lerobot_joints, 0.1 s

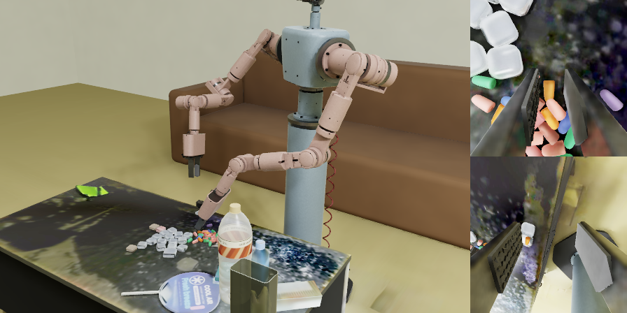R joints -57 70 53 -81 43 86 73, 453 -215 147, 10 24 -97, -65 -72 -24, 49. L joints -107 -100 144 -57 -1 46 -14, 508 61 38, 36 -33 -87, -67 -74 0, 21. Camera 939 1679 943, -32 -88 -34, -94 34 0
{"right_j1.pos": -57.0, "right_j2.pos": 70.1, "right_j3.pos": 53.0, "right_j4.pos": -80.7, "right_j5.pos": 43.0, "right_j6.pos": 85.8, "right_j7.pos": 72.6, "right_grip.pos": 60, "left_j1.pos": -106.8, "left_j2.pos": -100.1, "left_j3.pos": 144.4, "left_j4.pos": -56.6, "left_j5.pos": -1.3, "left_j6.pos": 45.9, "left_j7.pos": -13.7, "left_grip.pos": 25}

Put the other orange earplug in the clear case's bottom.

{"right_j1.pos": -57.0, "right_j2.pos": 70.1, "right_j3.pos": 53.0, "right_j4.pos": -80.7, "right_j5.pos": 43.0, "right_j6.pos": 85.8, "right_j7.pos": 72.6, "right_grip.pos": 61, "left_j1.pos": -107.0, "left_j2.pos": -100.7, "left_j3.pos": 144.4, "left_j4.pos": -54.9, "left_j5.pos": -0.8, "left_j6.pos": 44.7, "left_j7.pos": -13.9, "left_grip.pos": 24}
